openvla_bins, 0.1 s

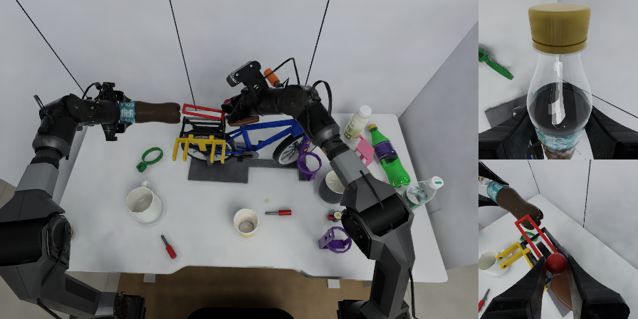R -24 -140 697, -67 -9 74, 63 -59 50, 24. L -312 -131 752, 17 -18 97, 4 -98 -19, 54. Camera 850, -1 -49 -87

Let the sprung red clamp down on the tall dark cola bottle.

130 129 129 123 124 128 50 128 128 128 128 128 128 111
